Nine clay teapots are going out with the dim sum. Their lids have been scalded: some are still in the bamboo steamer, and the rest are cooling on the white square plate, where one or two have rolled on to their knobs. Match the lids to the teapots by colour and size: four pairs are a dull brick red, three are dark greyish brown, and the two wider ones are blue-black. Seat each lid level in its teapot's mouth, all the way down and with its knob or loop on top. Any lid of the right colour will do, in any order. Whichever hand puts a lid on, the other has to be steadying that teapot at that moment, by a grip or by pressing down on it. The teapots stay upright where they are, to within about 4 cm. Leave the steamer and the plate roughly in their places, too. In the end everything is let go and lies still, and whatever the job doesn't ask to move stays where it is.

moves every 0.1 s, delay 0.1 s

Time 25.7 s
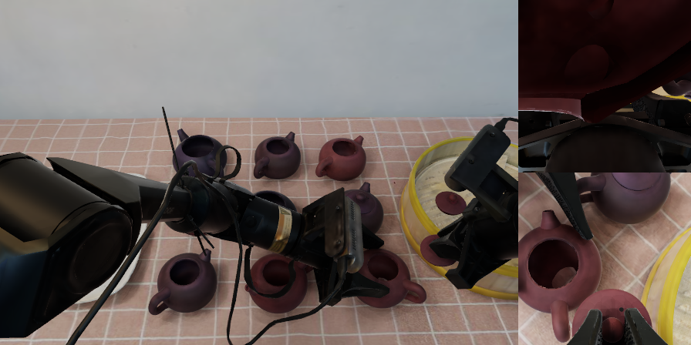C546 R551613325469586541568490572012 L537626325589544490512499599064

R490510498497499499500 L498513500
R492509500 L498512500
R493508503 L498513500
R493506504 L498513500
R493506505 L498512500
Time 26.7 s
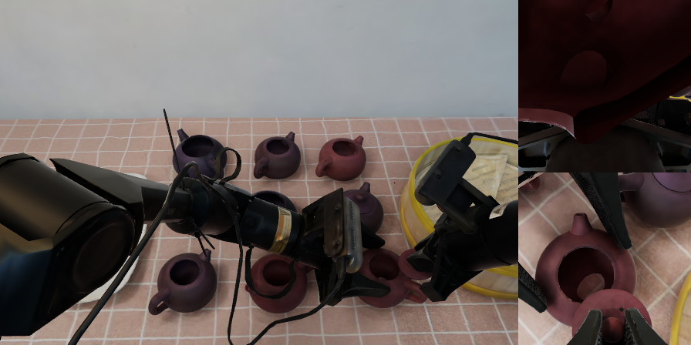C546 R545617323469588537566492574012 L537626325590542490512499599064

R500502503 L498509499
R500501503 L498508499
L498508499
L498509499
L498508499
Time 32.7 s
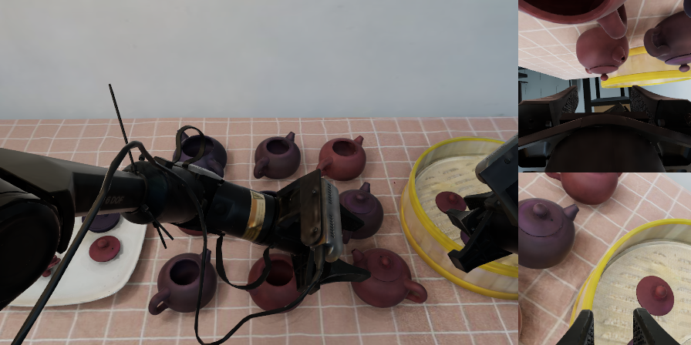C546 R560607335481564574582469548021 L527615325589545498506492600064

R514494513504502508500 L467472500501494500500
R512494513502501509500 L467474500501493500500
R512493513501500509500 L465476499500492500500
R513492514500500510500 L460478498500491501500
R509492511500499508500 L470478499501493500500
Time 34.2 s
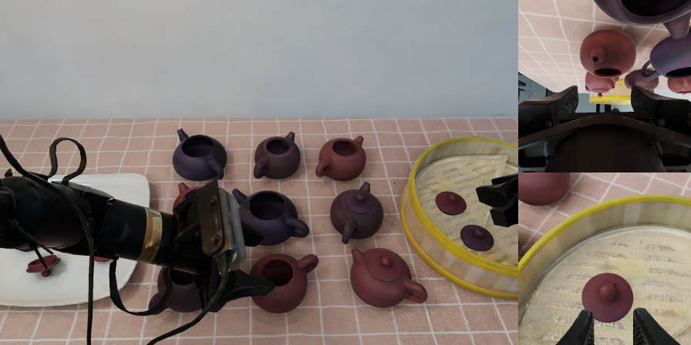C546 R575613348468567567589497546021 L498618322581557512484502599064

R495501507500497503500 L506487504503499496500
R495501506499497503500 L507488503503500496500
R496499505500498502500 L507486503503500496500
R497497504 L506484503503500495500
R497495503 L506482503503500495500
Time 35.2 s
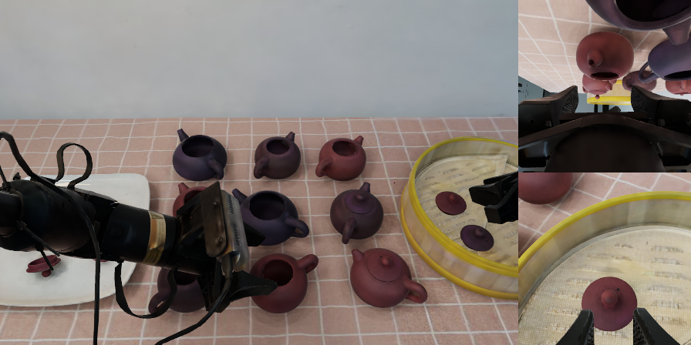C546 R574615350465568565588500548021 L499618323582556514483501599064

R499498500 L503490500502501497500
L502494500
L501497501
hold
hold
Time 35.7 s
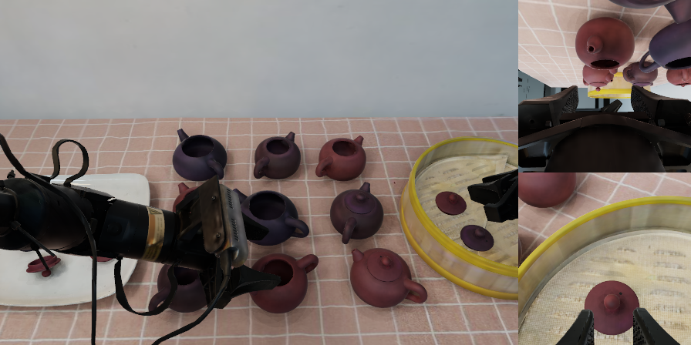C546 R573615350464567565587500549021 L500615323584553514484500599064

hold
R498507504
R496515508
R493524513
R492531516
R494528515
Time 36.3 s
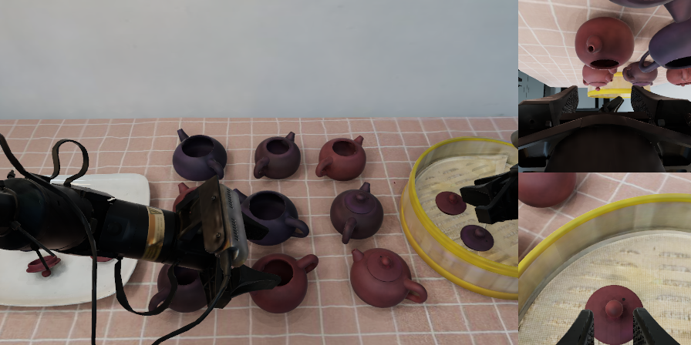C546 R572619352463567565587501549021 L500615323584553514484499599064

R497524513
R499515508
R501509505
R502506502
R502505501
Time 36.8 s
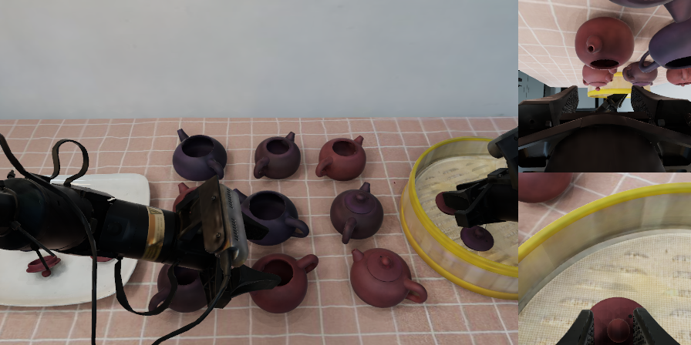C546 R569625356463566565587501549021 L500615323584553514484499599064

R502511499
R503517498
R502510499499500500495
R500500499499500500495
R500498498498500500491
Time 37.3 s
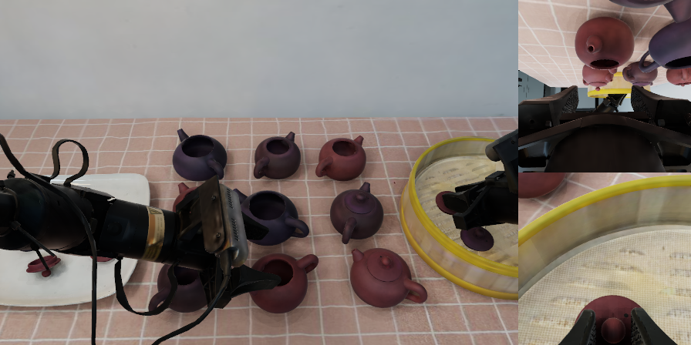C546 R570627357464566565587500549018 L500615323584553514484499599064

R501499498499500500492
R501500499500500500493
R502500499500500499494
R502500499500500499495
R502500499500501500495
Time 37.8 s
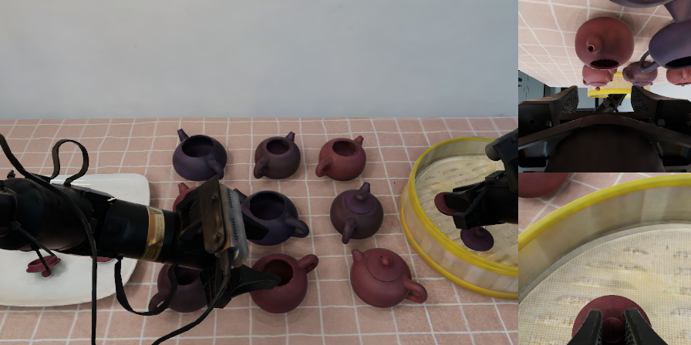C546 R569627356463567565587501549012 L500615323584553514484499599064

R501492500502501499505 L501503501
R501484500504501499500 L502505501
R499472498507500496500 L503509502
R496464496509500494500 L503512502
R486465491511499489500 L504515502
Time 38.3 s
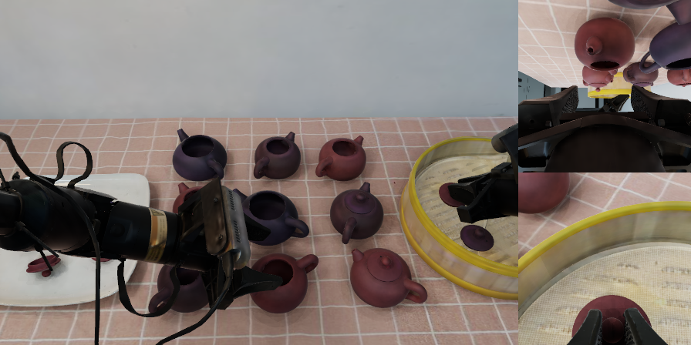C546 R570621357465564569587496548012 L500616323584553514484499599064

R477470486511498485500 L504515503
R472480483509497482500 L504516503
R472487482507497481500 L503517503
R470493480503495482500 L502517503
R468497478499493482500 L501517502
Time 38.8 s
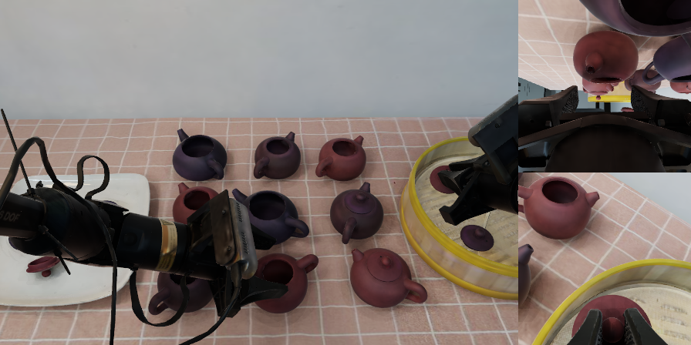C546 R560609352476560576581470550012 L502622323584552513484500599064

R464499477494490486500 L499516501
R462501475491488489500 L498515500
R466499479491489493500 L497513499
R466498481491488495500 L497512497
R464498480490487496500 L496513496
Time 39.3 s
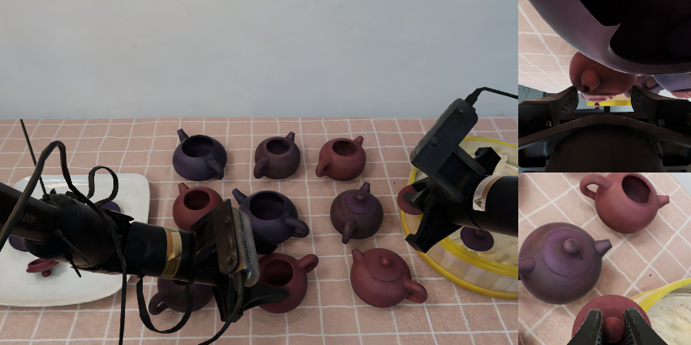C546 R546609343476570567566461564012 L503626324584552514484498599064

R469498483492488497500 L495514496498500502500
R469499483491487502500 L495514496498500503500
R468500483490486505500 L495513497497499503500
R465500482490483510500 L494513497498499504500
R464502481490482513500 L494513497498499504500
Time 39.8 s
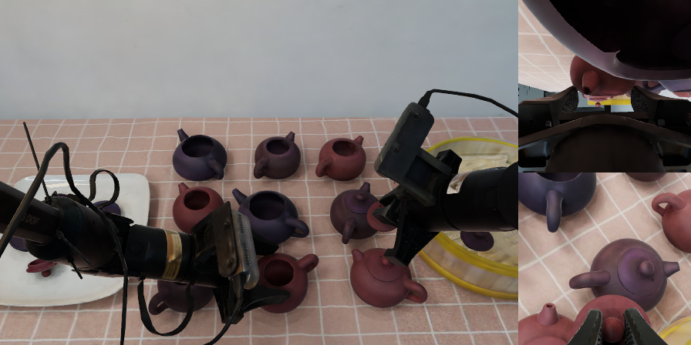C546 R534609335466578552554471579012 L503626324585550514484498599064

R462506480490482514500 L494513497498499503500
R463507482491483514500 L495512497498500503500
R473505487494488510500 L495511498498500503500
R476507490495490506500 L496510497498500503500
R479508492496492503500 L497510497498500503500
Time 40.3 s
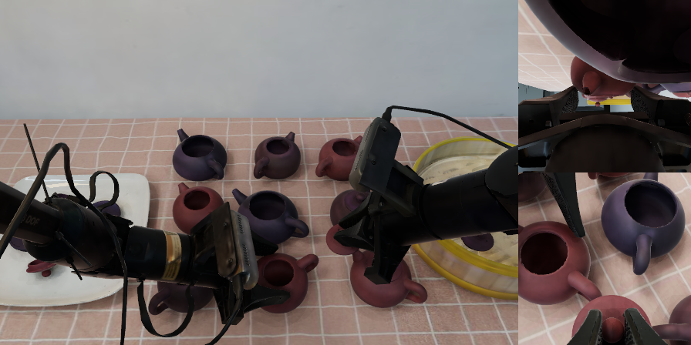C546 R521611329444576534539487591012 L503626324585550514484499599064

R479510492495493502500 L497509497498500503500
R480509491496493501500 L497509497498500503500
R485506493497495501500 L496509497498500503500
R487506495498497501500 L496509498499500503500
R488506496 L497509498499500503500
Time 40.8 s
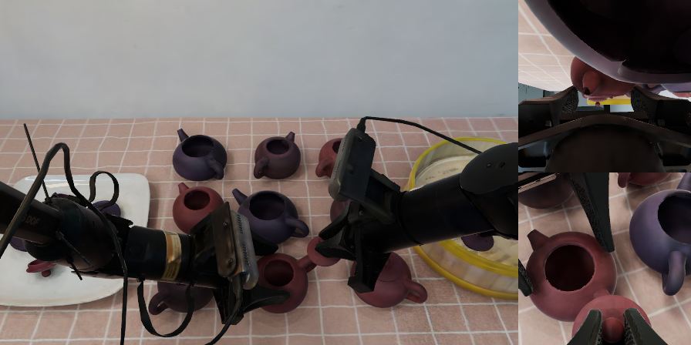C546 R516614326441576527533491594012 L503626324585550514484499599064

R488506497 L497509498499500503500
R489506499 L497509498498500503500
R490505499 L496509498498500503500
R490505500 L496509498499500503500
R493504501 L497509498499500503500
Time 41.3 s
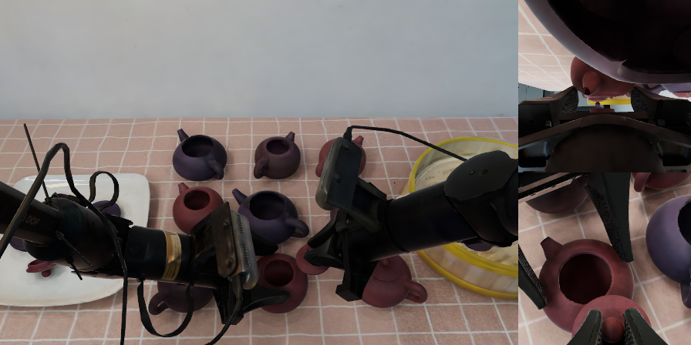C546 R512616325440576525531493595012 L503626324585550514484499599064

R495503501 L497509497499500503500
R497502501 L497509498498500503500
R497501502 L496509498498500503500
R498501502 L496509498499500503500
R498501501 L497509498499500503500
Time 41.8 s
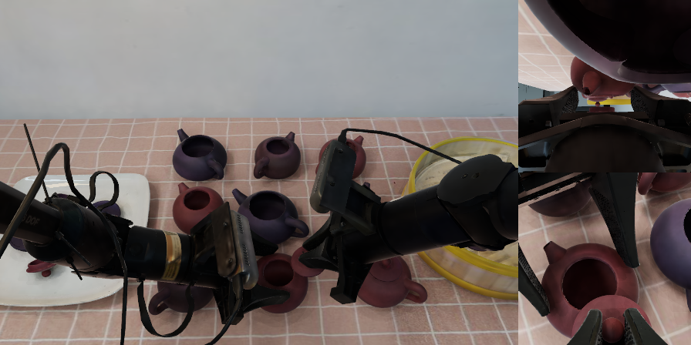C546 R511617325440576525531493595012 L503626324585550514484499599064

R498501501 L497509497499500503500
L497509497498500503500
L496509498499500503500
L496509498499500503500
L497509498498500503500
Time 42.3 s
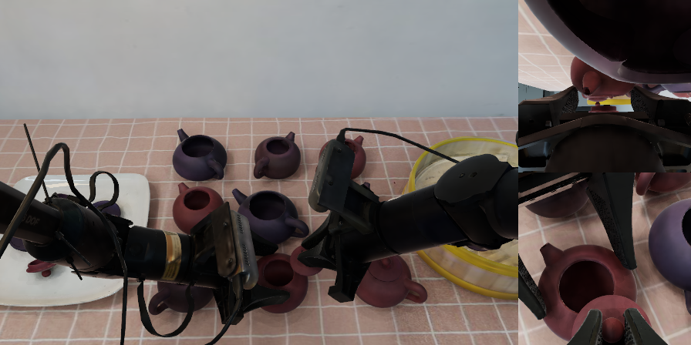C546 R511617325440576525531493595012 L503626324585550514484499599064

L497509497498500503500
L497509497498500503500
L497509498499500503500
R494504498 L496509498499500503500
R488507497 L496509498499500503500
R484510496 L496509498498500503500
R484511497 L497509498498500503500
R486510497 L497509498498500503500
R489509496 L497509498499500503500
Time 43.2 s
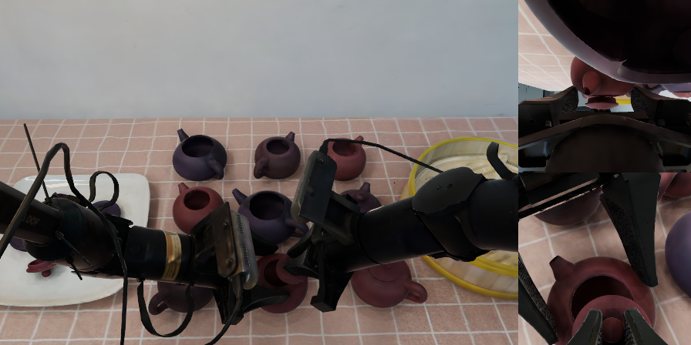C546 R505620324440576525531493595012 L503626324585550514484499599064

R490508494 L497509498499500503500
R492508493 L497508498499500503500
R495508492 L497509498498500503500
R496508493 L496509498498500503500
R495508493 L496509498499500503500
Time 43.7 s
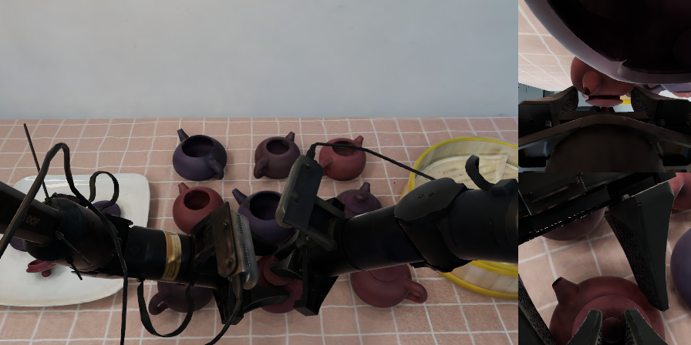C546 R502621324440575528533491594012 L503626324585550514484499599064

R496507494 L497509498499500503500
R497506495 L497509498499500503500
R499504497 L497509498498500503500
R501503500 L496509498499500503500
R501503499 L497509498499500503500
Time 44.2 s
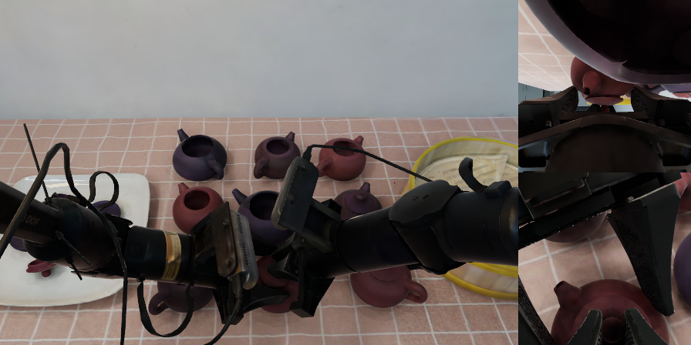C546 R501621324440575528533491594012 L503626324585550514484499599064

R500503497 L497508498499500503500
R500503497 L497509498499500503500
R500503497 L496509498499500503500
R500503496 L496508498499500503500
R500503496 L496509498499500503500
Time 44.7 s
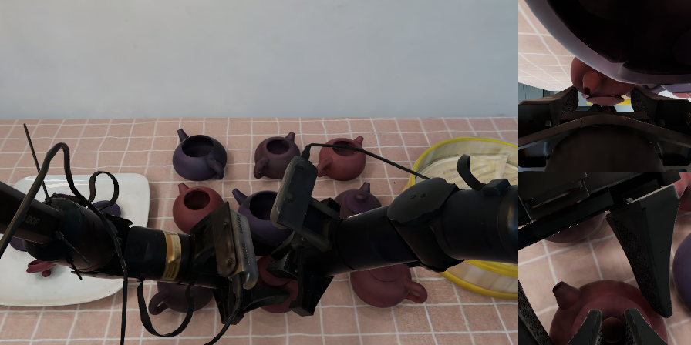C546 R501621324440575528532491594012 L503626324585550514484499599064

R500503497 L497509498499500503500
R500503497 L497508498499500503500
R500502497 L497509497499500503500
R500502497 L496509497499500503500
R500502497 L496509498499500503500
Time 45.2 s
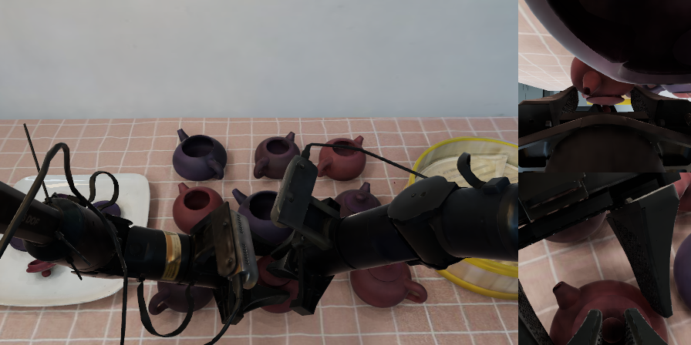C546 R501622324440575527532492594012 L503626324585550514484499599064

R500502497 L496508498499500503500
R500502498 L497508498499501503500
R500502498 L497509497499501503500
R500502498 L497509498499500503500
R500502499 L497509497499500503500
R500502499 L497508498499500503500
L496509498499500503500
L496509498499500503500
L496509498499500503500
L497509497499500503500
L497509497499501503500
L497509497499501503500
L497509498499500503500
R500501499499500500514 L497508498499500503500
R500501499500500500508 L497508498499500503500
L496509498499500503500
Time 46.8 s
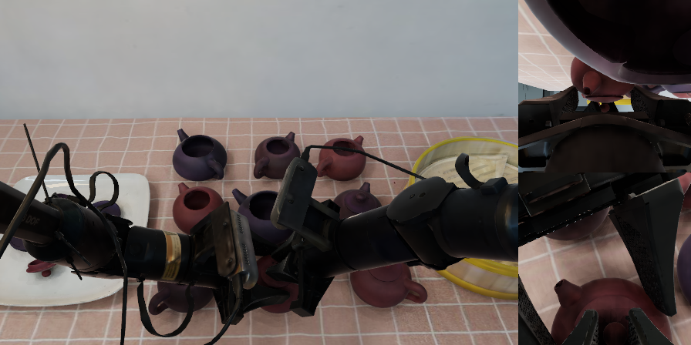C546 R501623324440576525532493595019 L503626324585550514484499599064

R501496503 L496509498499500503500
R502497502 L496508498499500503500
R502497502 L497508498499500503500
R501497502 L497509498499500503500
R503490502502501501500 L497509498499500503500
R504483501504501502500 L496509498499500503500
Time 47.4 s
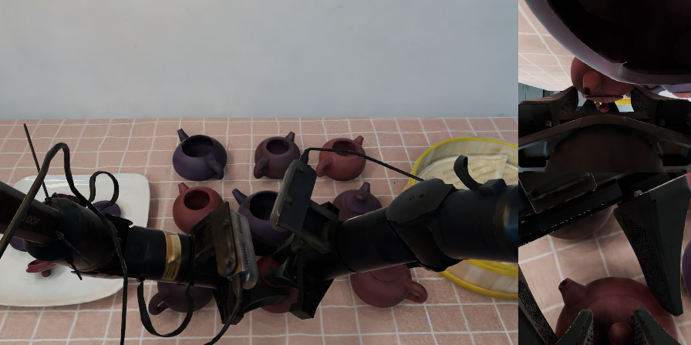C546 R501623323440576525532493595021 L503626324585550514484499599064

R513474501505503503500 L496509498499500503500
R522468502506505504500 L496509498499500503500
R532470506504508504500 L498504499500501502500
R539474509503510503500 L500499500502501502500
R539479509502510502500 L501496500503501502500
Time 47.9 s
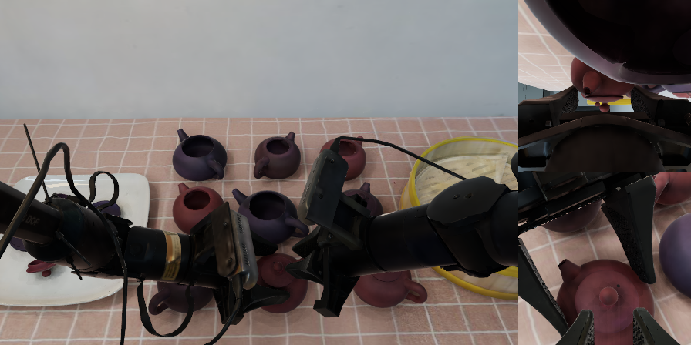C546 R509615322440573532537490593021 L503626324585550514484499599064

R540483508500511502500 L502488502505501501500
R541486508499511501500 L502480504507501500500
R543487508499512501500 L503473505509501499500
R544488508499513501500 L498466505509500497500
R545489508499513501500 L494458504510499495500
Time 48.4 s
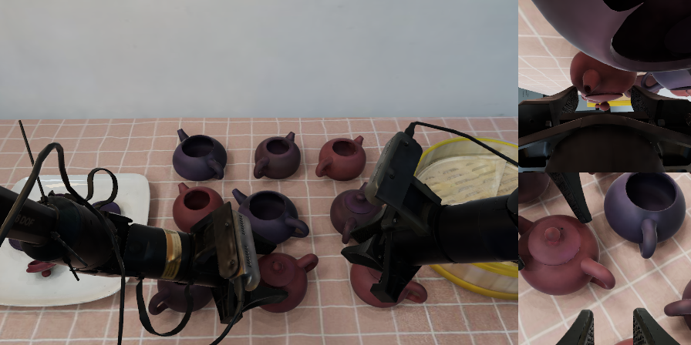C546 R526611324445574540550491586021 L502625324583553516484495599064

R544490509499514501500 L491453502510499494500
R545491509498514501500 L483456502508497494500
R545491509498514501500 L477461501506496493500
R545491509498515500500 L473464499504495493500
R545493509498515500500 L470468497502495492500
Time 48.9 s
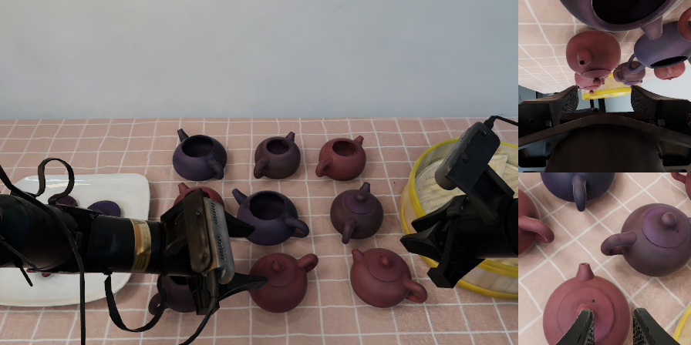C546 R544610327454575547566494575021 L494616325583551525479487597064

R546494509498515500500 L468471497501495492500
R546494509498515500500 L467475496500495492500
R546495509497515500500 L467478496499494492500
R546496510497515500500 L468480496498494492500
R543495511498514500500 L471481496498494492500
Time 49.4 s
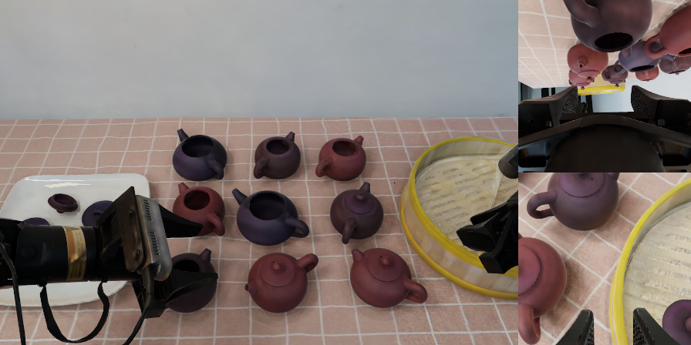C546 R563610329465579551580497560021 L478613323581549532468492594064

R530494510499509500500 L483481497500496493500
R525497511499508500500 L488484498501497494500
R522500511499507500500 L490486500500497494500
R522501512499507500500 L489487500500496494500
R521501512499506500500 L491488500500497494500
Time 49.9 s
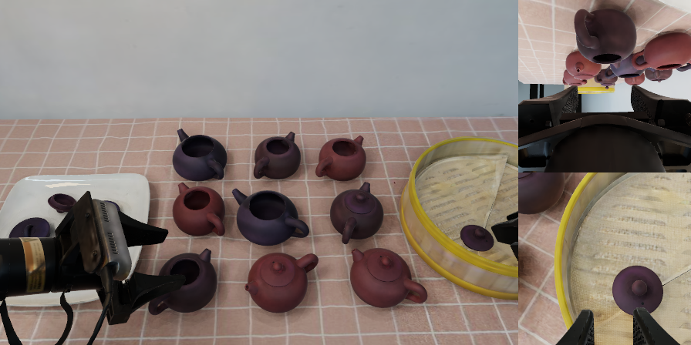C546 R574612330471581551587499550021 L469614322580549536460498591064

R515498510500504500500 L497487500501498494500
R509498510501503500500 L502490501502500495500
R504500510 L506492502503501495500
R503501511 L507493503503501495500
R501501512 L507492505504501495500
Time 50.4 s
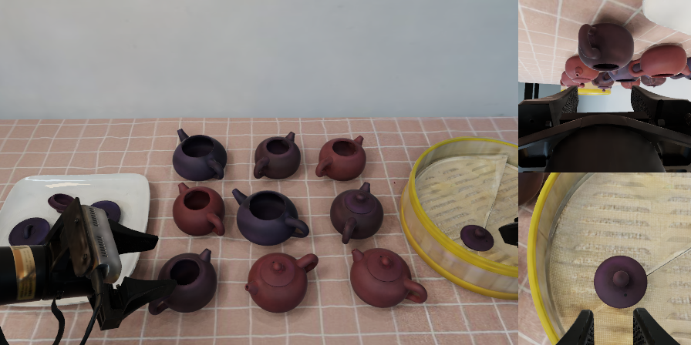C546 R577614331472582550588502547021 L467616322579549537457501590064

R502501513503502499500 L507492505504501495500
R502501513503501499500 L508492505504501496500
R503499511503501499500 L508489505504501496500
R503497509 L507487504504500496500
R504495509503502499500 L506486504504500496500
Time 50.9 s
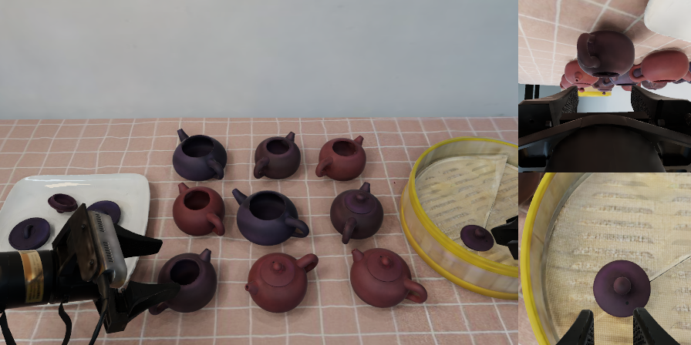C546 R576617333472582550588502547021 L467619322579549537457501590064

R504495508502502499500 L505486504504500496500
R504495508 L505486505503500496500
R504495507 L504486505503500496500
R504495507 L504487504503501496500
R503496505 L503488503503501497500
